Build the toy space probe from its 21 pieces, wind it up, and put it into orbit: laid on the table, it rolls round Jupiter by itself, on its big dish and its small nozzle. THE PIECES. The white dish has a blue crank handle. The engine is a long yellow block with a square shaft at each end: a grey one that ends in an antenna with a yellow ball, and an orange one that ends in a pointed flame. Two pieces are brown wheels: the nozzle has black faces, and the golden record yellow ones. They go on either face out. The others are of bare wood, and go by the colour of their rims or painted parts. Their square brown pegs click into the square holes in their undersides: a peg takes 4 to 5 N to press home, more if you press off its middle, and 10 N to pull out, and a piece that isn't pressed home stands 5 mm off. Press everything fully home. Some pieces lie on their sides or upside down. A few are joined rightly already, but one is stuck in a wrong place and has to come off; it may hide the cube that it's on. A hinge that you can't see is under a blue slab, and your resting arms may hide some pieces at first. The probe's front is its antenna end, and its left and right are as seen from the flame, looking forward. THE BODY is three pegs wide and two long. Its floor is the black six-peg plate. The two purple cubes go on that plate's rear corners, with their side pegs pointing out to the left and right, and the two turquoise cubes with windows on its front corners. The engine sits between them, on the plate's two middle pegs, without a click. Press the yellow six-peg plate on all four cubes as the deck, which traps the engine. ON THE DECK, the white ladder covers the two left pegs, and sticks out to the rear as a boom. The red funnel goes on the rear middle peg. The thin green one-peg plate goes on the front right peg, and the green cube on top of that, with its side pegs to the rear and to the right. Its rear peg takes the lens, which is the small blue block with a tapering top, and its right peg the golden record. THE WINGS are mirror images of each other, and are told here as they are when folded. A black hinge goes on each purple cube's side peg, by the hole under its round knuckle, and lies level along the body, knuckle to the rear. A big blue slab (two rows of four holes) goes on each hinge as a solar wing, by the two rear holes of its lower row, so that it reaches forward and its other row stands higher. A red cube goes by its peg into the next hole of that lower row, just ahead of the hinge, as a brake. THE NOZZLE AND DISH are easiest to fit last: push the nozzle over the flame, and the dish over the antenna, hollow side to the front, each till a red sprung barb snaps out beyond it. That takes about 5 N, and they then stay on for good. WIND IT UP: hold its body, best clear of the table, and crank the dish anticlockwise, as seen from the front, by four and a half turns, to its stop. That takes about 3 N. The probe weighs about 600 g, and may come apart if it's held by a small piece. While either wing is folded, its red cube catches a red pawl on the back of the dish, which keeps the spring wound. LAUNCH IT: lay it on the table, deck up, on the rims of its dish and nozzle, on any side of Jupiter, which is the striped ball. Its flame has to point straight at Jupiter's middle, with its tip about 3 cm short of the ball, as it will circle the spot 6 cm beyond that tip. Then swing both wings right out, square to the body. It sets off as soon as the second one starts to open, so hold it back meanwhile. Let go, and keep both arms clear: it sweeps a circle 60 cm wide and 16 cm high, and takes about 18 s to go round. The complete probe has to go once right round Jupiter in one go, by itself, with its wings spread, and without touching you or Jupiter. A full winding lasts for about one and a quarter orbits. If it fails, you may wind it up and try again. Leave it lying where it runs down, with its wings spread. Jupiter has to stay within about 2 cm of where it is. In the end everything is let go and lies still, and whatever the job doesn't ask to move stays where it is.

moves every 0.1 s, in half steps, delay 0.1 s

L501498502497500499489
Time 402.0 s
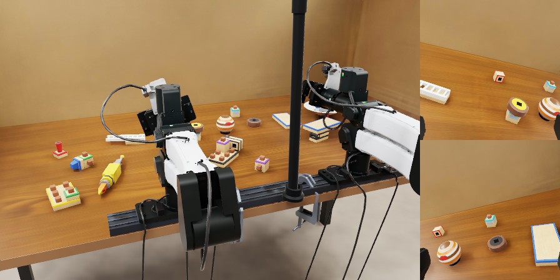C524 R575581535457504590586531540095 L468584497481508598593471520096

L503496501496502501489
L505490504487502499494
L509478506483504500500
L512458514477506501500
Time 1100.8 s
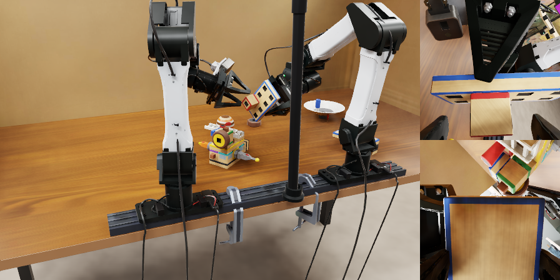C524 R536585509415529457551566444063 L526580508593537503531426440062

L521518481492502506500
L516512482492502506500
L513510484496502505500
L510510486
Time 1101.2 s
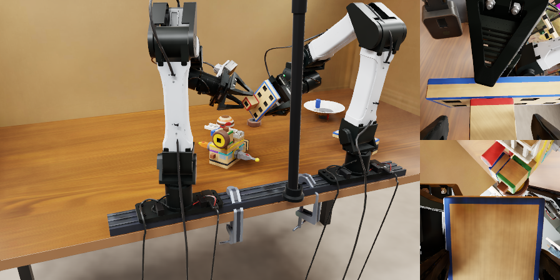C524 R536585509415529457551566444063 L528581508593537502531425441062

L509510484
L509510484496500505500
L509510484496500505500
L508510483496500505500
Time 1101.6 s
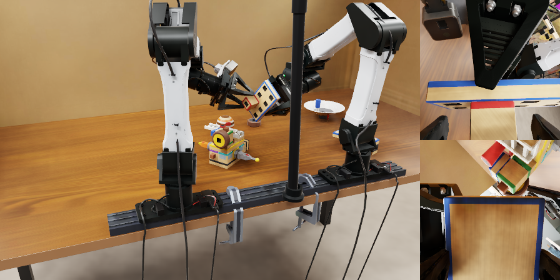C524 R536585509415529457551566444063 L528581508593537502531425441062

L508510483
L508508483
L506508484
L506506484
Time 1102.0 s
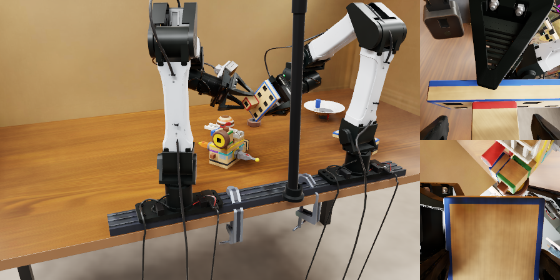C524 R536585509415529457551566444063 L528582508593537502532425442062

L506506484
L506506484
L506506484
L506506484
L505506487
L503506493
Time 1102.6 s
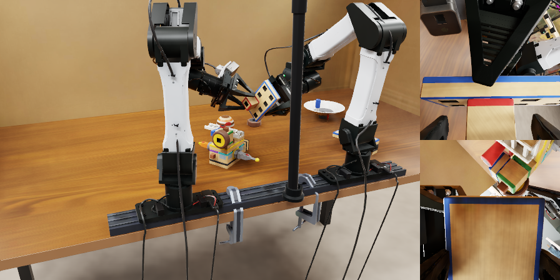C524 R536585509415529457551566444063 L529582507592538502532425442062

L501504497
hold
hold
hold
L501502497500502500460
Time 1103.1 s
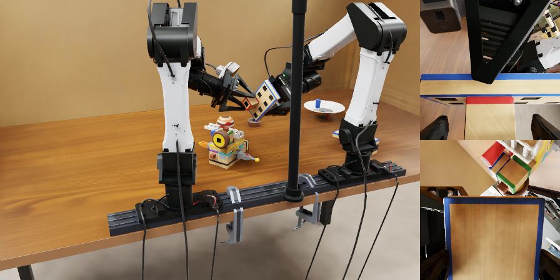C524 R536585509415529457551566444063 L529582507592539502533425442062

L501502497500502500460
L502502499500500500460
L502502499500500500469
L501502497500502500469
